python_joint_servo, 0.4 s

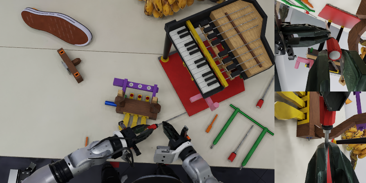R joints -6 -45 45 -51 -49 40 22, 252 -51 84, 80 49 -36, 46 -10 88, 4. L joints -30 66 -49 -34 105 -10 0, 239 -1 100, 43 -85 -31, 78 52 -33, 15. Camera 87 38 933, 31 0 -95, -2 -100 0
right.servo_j([-0.103, -0.780, 0.789, -0.889, -0.862, 0.691, 0.379])
right.gripper.move(0.004)
left.servo_j([-0.517, 1.156, -0.851, -0.592, 1.836, -0.180, 0.008])
left.gripper.move(0.015)

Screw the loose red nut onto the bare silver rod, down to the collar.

right.servo_j([-0.102, -0.771, 0.794, -0.889, -0.850, 0.677, 0.376])
right.gripper.move(0.000)
left.servo_j([-0.719, 1.274, -1.197, -0.583, 1.957, 0.078, -0.018])
left.gripper.move(0.000)
